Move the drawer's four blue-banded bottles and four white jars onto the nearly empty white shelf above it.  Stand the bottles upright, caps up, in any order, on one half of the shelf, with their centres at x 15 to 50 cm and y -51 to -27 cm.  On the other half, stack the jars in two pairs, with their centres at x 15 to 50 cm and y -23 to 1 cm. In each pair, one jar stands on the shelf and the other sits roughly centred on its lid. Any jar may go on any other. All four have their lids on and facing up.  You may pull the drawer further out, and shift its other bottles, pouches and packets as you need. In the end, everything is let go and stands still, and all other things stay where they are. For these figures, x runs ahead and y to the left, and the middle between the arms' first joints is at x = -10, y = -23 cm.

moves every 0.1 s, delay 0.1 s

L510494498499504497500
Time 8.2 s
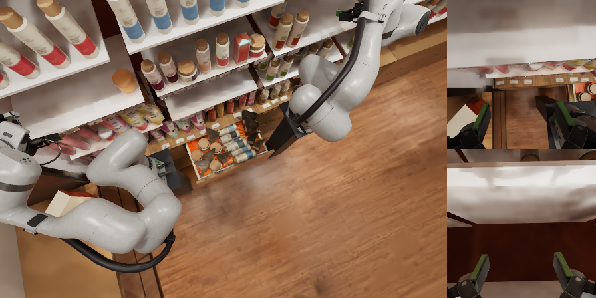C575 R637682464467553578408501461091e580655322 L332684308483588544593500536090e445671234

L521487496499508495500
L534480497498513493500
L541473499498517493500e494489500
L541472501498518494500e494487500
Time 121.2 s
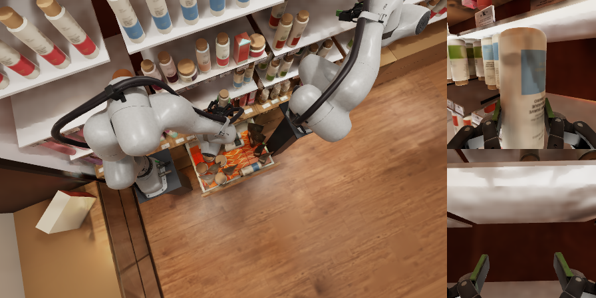C575 R637682464467553578408501461091e580655322 L501747390521519596402500522057e438627308

L508509545494499499490
L508510547495499499490
L509511546495500499490
L509510537496500499490
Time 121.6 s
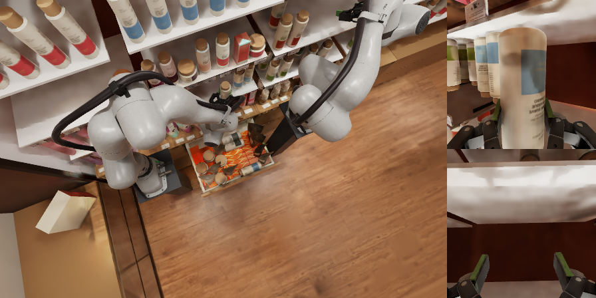C575 R637682464467553578408501461091e580655322 L503748402520522595402502520057e439629313

L509511535497500499490
L509511531
L509510528
L507509521
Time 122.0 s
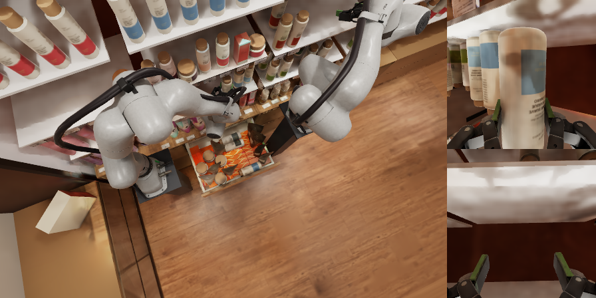C575 R637682464467553578408501461091e580655322 L505750412520523595402503519057e442632317

L505509519
L504508516497501500490
L503508515497501500490
L503507515
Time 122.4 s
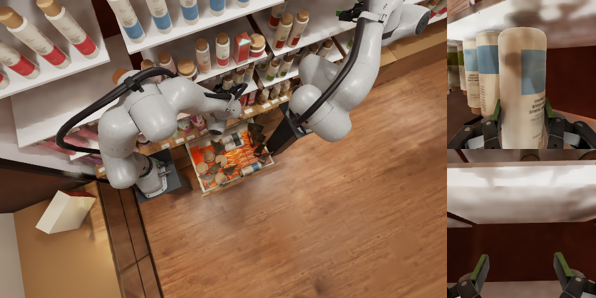C575 R637682464467553578408501461091e580655322 L506751416520524595402503519057e444634319

L502506513
L502508511
L501510509
L501512508
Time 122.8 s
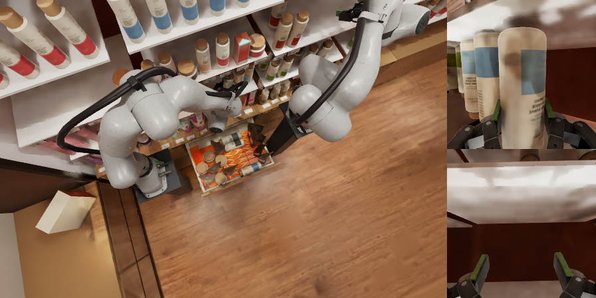C575 R637682464467553578408501461091e580655322 L507752419519524595402503519057e445636321

L501510507
L500508506
L500505505
L499503504
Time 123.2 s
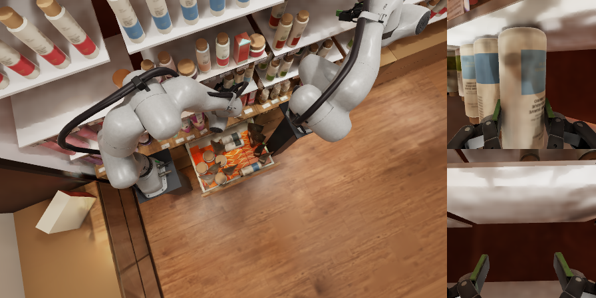C575 R637682464467553578408501461091e580655322 L507754420519524595402502519057e446637321

L499503504
L499503504
L499503504498501499514
L498503502498501499514
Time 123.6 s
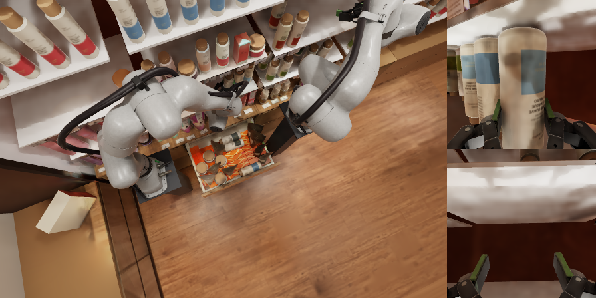C575 R637682464467553578408501461091e580655322 L508754421520524595402503520057e446637322

L498503500499500500514
L498503498499500500510
L500503497
L500503497
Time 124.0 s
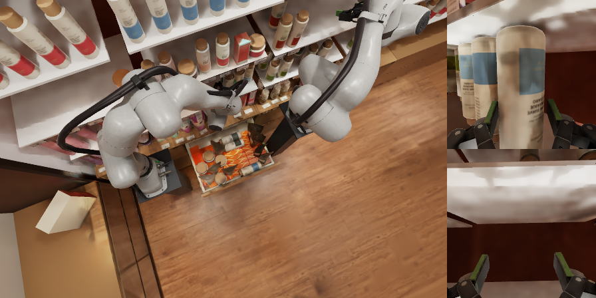C575 R637682464467553578408501461091e580655322 L507755422521525595402504520071e446637322

L500502497
L500501498
L500501498
L500501498
L500501498
L500501498
L499501498
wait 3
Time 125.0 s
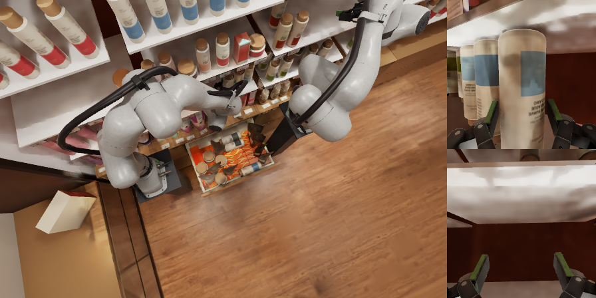C575 R637682464467553578408501461091e580655322 L507755421521526594402504521071e446637322

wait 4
L498498492
L496497483
L494496474
L492494468
L490491465499498500500
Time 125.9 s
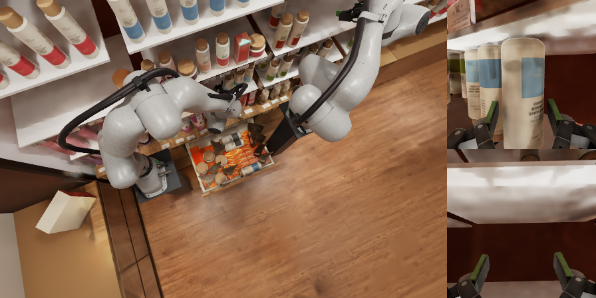C575 R637682464467553578408501461091e580655322 L507757417522525594402503522071e446637321

L489488464499497500500
L489490461494493501500
L490494458491490503500
L493499456486486504500
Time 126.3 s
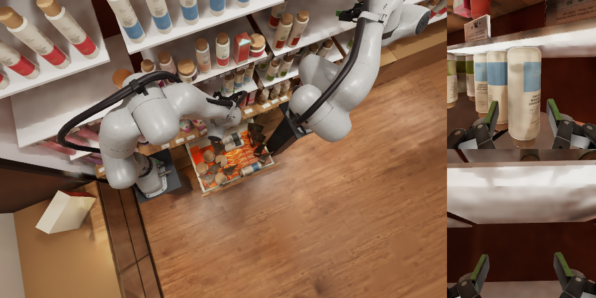C575 R637682464467553578408501461091e580655322 L505758407518528594402504518071e446635317

L497503455482484505500
L500507457480483504500
L504509460479483503500
L508511464479483501500
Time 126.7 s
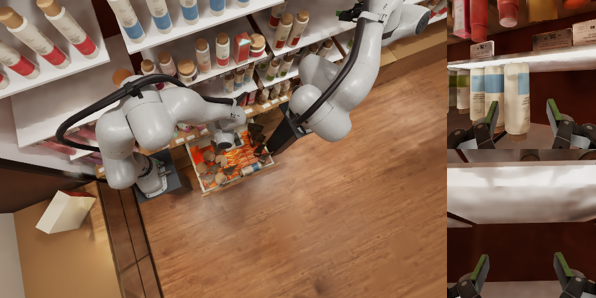C575 R637682464467553578408501461091e580655322 L503761393500543590400502500071e444633313

L510513466479482500500
L512515467479482499500
L513518468479482498500
L515521470479482497500
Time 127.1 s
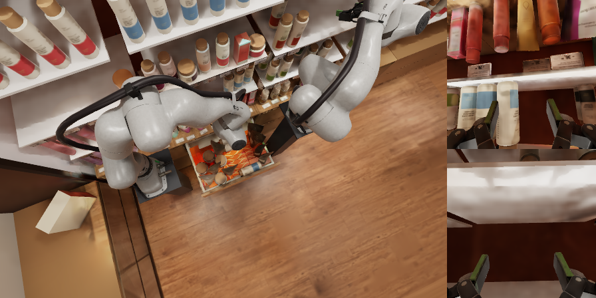C575 R637682464467553578408501461091e580655322 L503765381483559579402500479071e444632312

L516525471479482497500
L518528472480481496500
L520530472480481495500
L522531473481480494500
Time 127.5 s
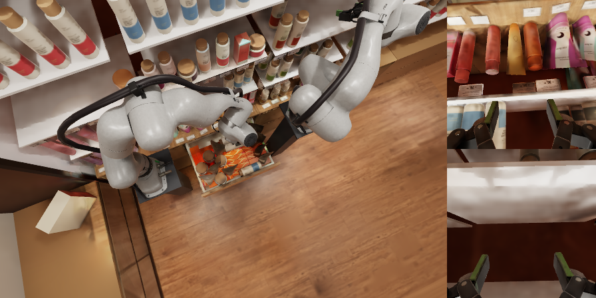C575 R637682464467553578408501461091e580655322 L504771370471573561409498460071e446634314

L523531473481480493500
L524530473482480492500
L525530473482480491500
L527531473483480490500
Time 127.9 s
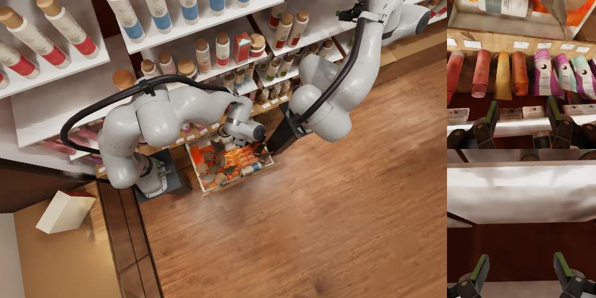C575 R637682464467553578408501461091e580655322 L507779360464584541419494441071e449638317

L528531473484479489500
L529532473485478488500
L530533473486477487500
L531533473487476486500
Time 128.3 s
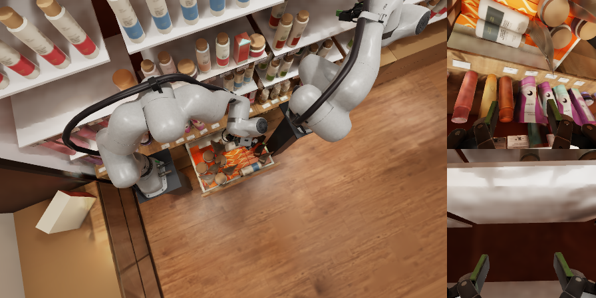C575 R637682464467553578408501461091e580655322 L511788351465591521433491427071e452643322

L531533473487476486500
L532533473488475486500
L533533473489475485500
L534534473491475485500
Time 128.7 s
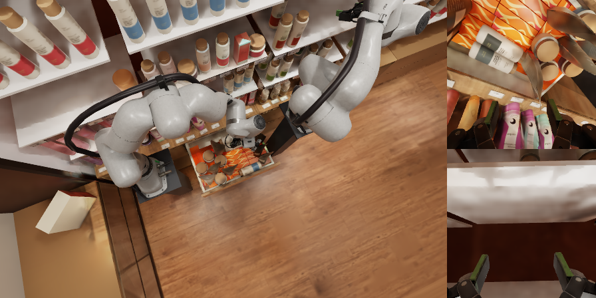C575 R637682464467553578408501461091e580655322 L516798342473596503450489414071e454649326

L535534473492475484500
L528524481494481488500
L527523481495481488500
L527523480496480488500
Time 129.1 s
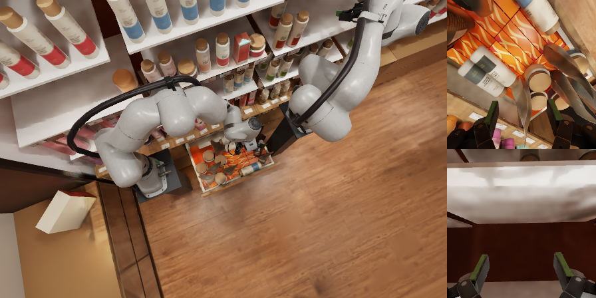C575 R637682464467553578408501461091e580655322 L522809333484598493469488406071e457655329

L525516485497483489500
L525520482498482489500
L526523479499480488500
L523518483499484489500
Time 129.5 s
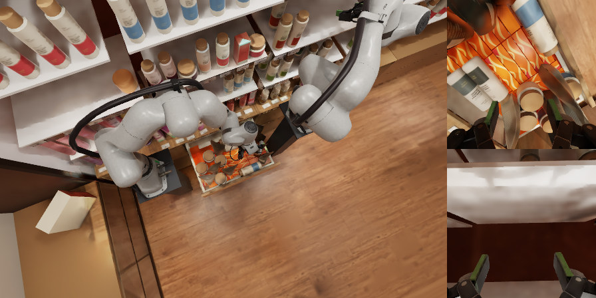C575 R637682464467553578408501461091e580655322 L527816328494599489485488402071e460660329

L523522482501483489500
L525524482502481489500
L523519488503483490500
L524522485504482491500
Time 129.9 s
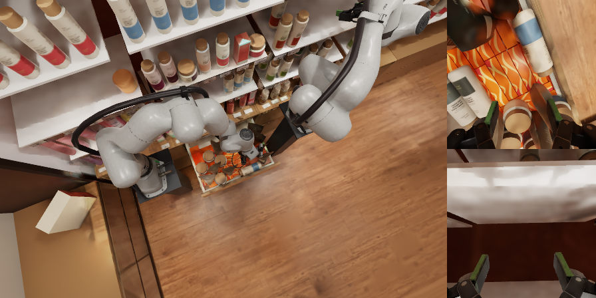C575 R637682464467553578408501461091e580655322 L531823320505599489501489401071e464666326

L527524484505480490500
L526519489505483491500
L529524487507483492500
L530525488507483492500
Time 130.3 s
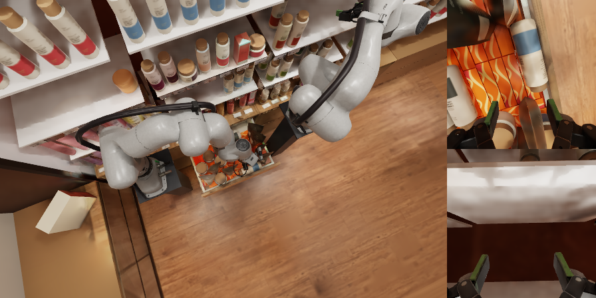C575 R637682464467553578408501461091e580655322 L534830313512599494517493402071e470671315

L530524491507484492500
L529524494506486493500
L526523499505489494500
L524520504504491495500
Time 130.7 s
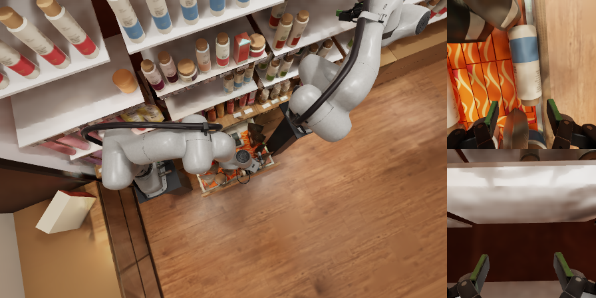C575 R637682464467553578408501461091e580655322 L537838308515599502532498405071e474679302

L522517507504493495500
L520511508503495496500
L517508507502496496500
L516507506501497496500
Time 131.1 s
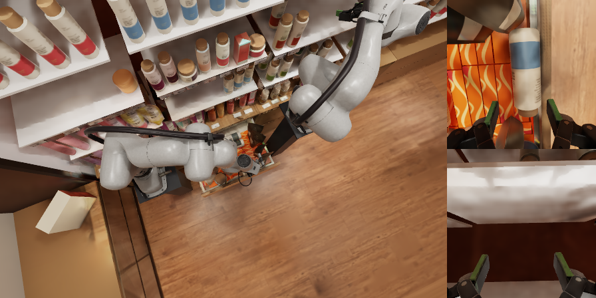C575 R637682464467553578408501461091e580655322 L540843307515599506537500407071e475684297

L514507506501498496500
L514508507501498497500
L514509507501498497500
L514508506501498496500
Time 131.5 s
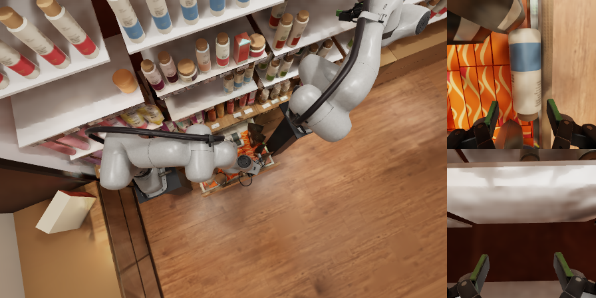C575 R637682464467553578408501461091e580655322 L540845307516599506538500407071e476687296

L513505506501499497500
L513503506501499497500
L513500506501499496500
L513499506501499497500
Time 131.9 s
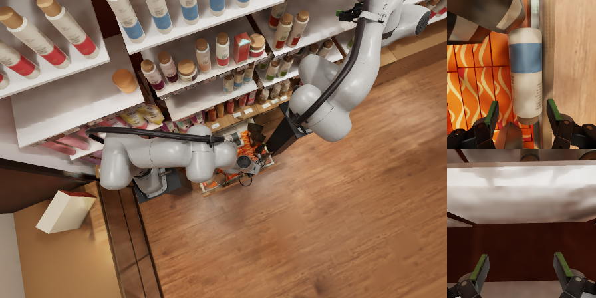C575 R637682464467553578408501461091e580655322 L540847307516599506538500408071e476689296

L512499506501499497500
L512499506501499497500
L510499505501499497500
L507500503
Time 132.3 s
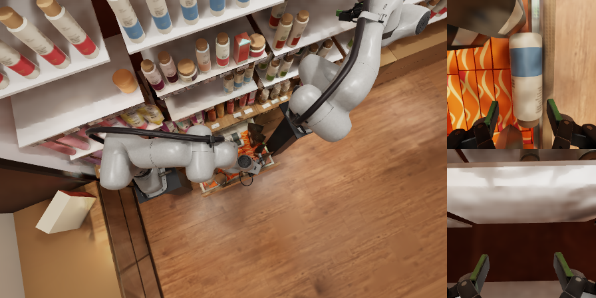C575 R637682464467553578408501461091e580655322 L542847308517598507539500408071e476689296

L504501501
hold
hold
hold
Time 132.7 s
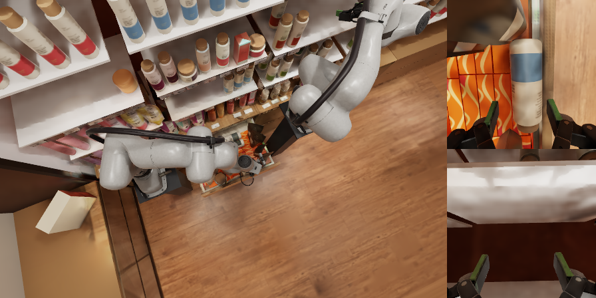C575 R637682464467553578408501461091e580655322 L544847309518598508539500408071e476691296

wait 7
L499505501
L499512502
L499519502
L500524502
L501526502
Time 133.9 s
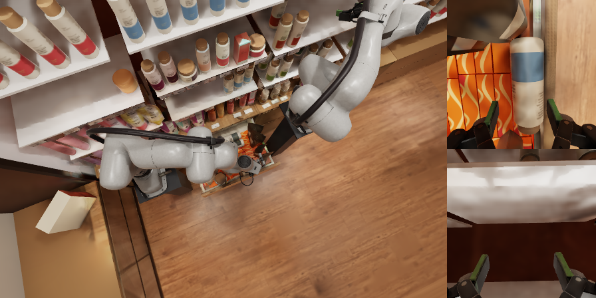C575 R637682464467553578408501461091e580655322 L543849309518598508539500408071e476692296

L502526501
L503519501
L504512501
L504506502
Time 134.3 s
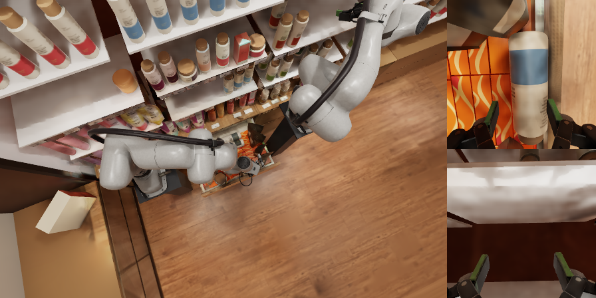C575 R637682464467553578408501461091e580655322 L542855309518598508539500408071e476698296

L503502502
L500502506500505500500
L496502510500510500500
L494502512500514500500
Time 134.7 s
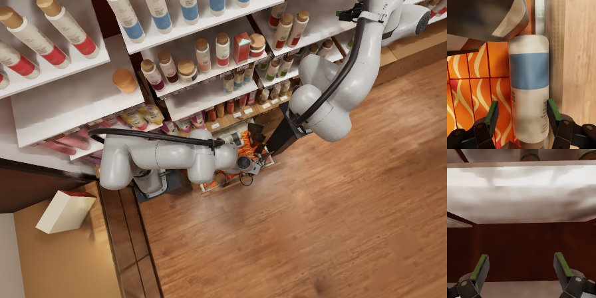C575 R637682464467553578408501461091e580655322 L543856310519598508537500407071e476699297

L493502513499515500500
L492502509499511500500
L493502504498507501500
L495504495499504501500
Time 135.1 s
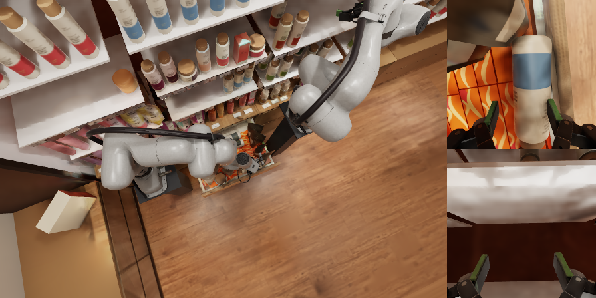C575 R637682464467553578408501461091e580655322 L543856314520598506526501404071e476700302

L497504487
L497509486
L498512487
L499513490
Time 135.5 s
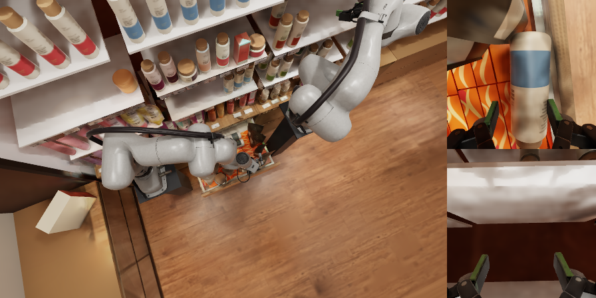C575 R637682464467553578408501461091e580655322 L543857313520598505525500403071e475700303

L500511493
L500511495
L501510495
L500511495
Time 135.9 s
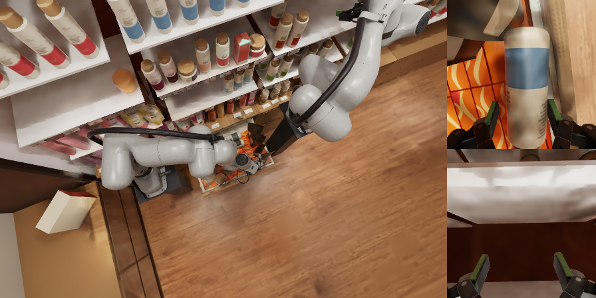C575 R637682464467553578408501461091e580655322 L543860312520598505524500403071e475703302

L500511495
L500508495
L500505495
L500503495
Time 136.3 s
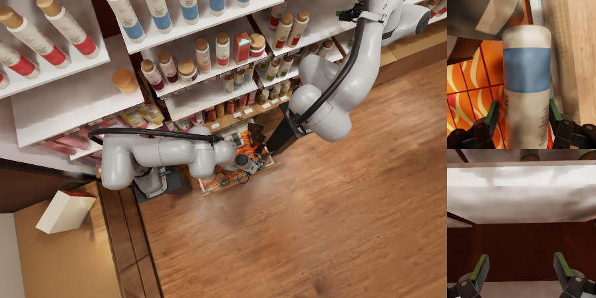C575 R637682464467553578408501461091e580655322 L543863312520598505524500403071e475706302

L499501495
L498501495
L498501496
L498500497
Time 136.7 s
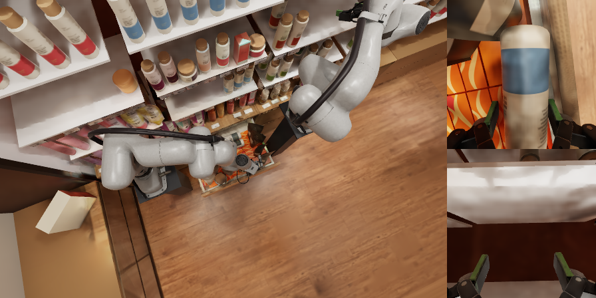C575 R637682464467553578408501461091e580655322 L543863311520598505523500403071e475707302

L499500498
L500499499499499500460
L500499499499500500460
L500499499499500500460
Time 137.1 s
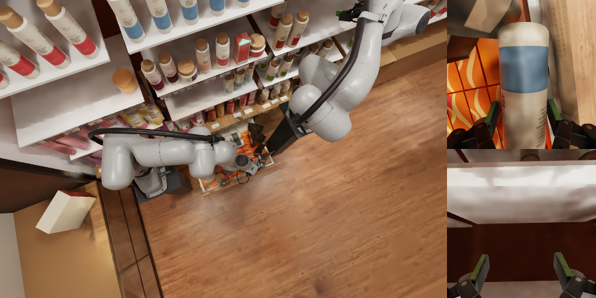C575 R637682464467553578408501461091e580655322 L543863311520598505524500403064e475707302

L500499500500500500460
L500499500500500500460
L500499500500500500460
hold
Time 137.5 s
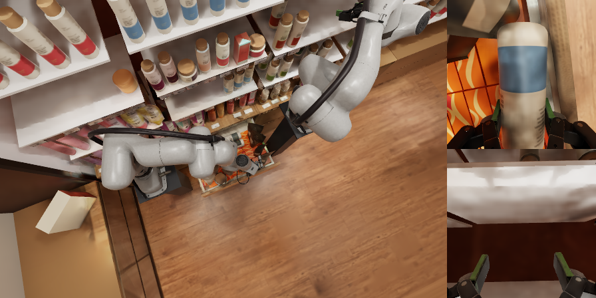C575 R637682464467553578408501461091e580655322 L543863311520598505524500403057e475706302

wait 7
L497497500
L494494499
L494487499
L494479499
L494470499
L495463499
L496458499
L496456499
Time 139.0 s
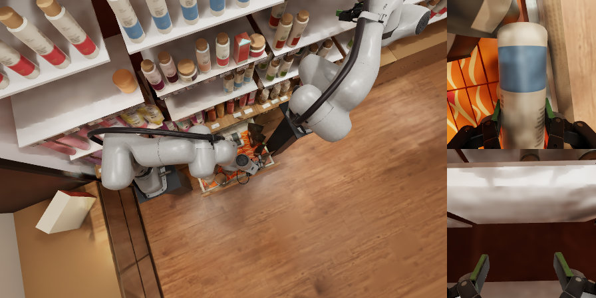C575 R637682464467553578408501461091e580655322 L542859311519598505524500403057e475703302

L497455497499500498490
L497455496499501497490
L500452493498502496490
L501449491498503495490
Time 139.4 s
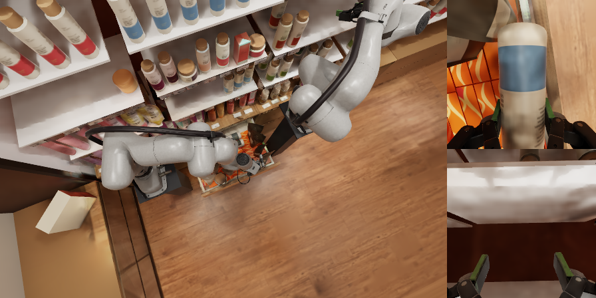C575 R637682464467553578408501461091e580655322 L543850309521598504523499403057e476694302

L503445491498504496490
L504443491498506497490
L504438496499510502490
L503434501501514506490
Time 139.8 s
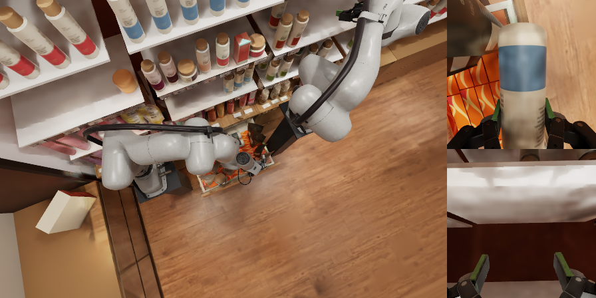C575 R637682464467553578408501461091e580655322 L546839306524597501518497402057e475684304

L498433507504518511490
L494431511506520514490
L485434512507521516490
L479437510507522517490
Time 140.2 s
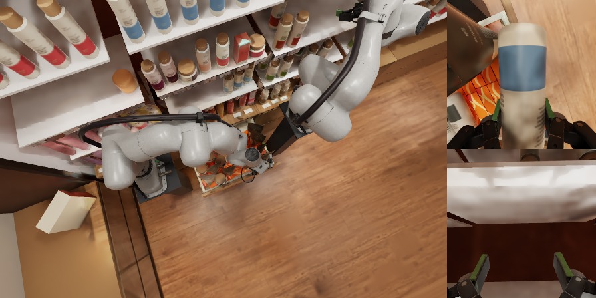C575 R637682464467553578408501461091e580655322 L548823308514599501502501400057e471670308

L473442510507522517490
L469446512507523516490
L467451516508523515490
L466454519508523515490
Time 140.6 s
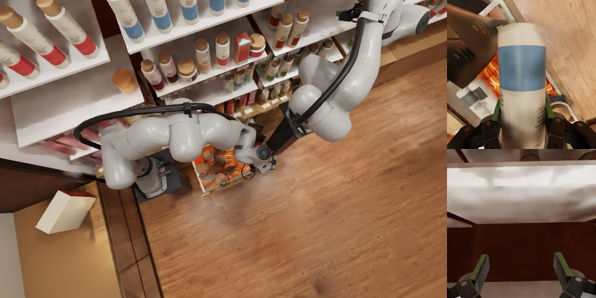C575 R637682464467553578408501461091e580655322 L543808311497600508480507402057e466658310

L466457522508523514490
L466458523509523514490
L466460525509523514490
L465461526510523514490
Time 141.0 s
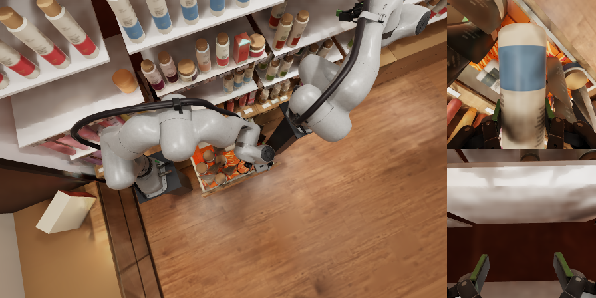C575 R637682464467553578408501461091e580655322 L534798318484597519458511410057e461650309

L465462526510523514490
L465462527511523514490
L465463527512522514490
L466463528513522513490
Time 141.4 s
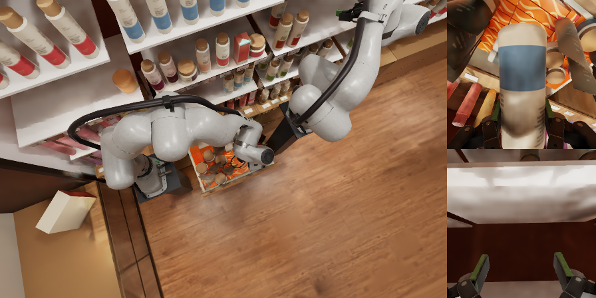C575 R637682464467553578408501461091e580655322 L525790327476591534438512422057e458645308

L467463528514523513490
L467463528514523513490
L467462528515523513490
L467462529515522512490
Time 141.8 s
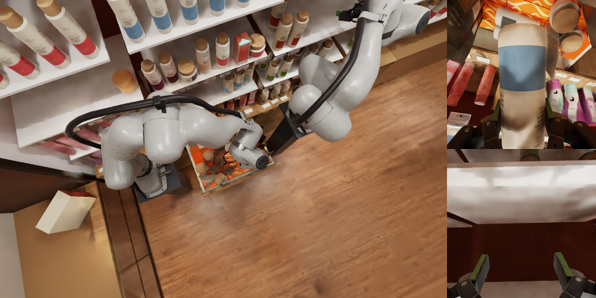C575 R637682464467553578408501461091e580655322 L516782336474581552422513439057e454640305

L468462529515522512490
L468462529515522512490
L468462530516522511490
L468462529517522511490
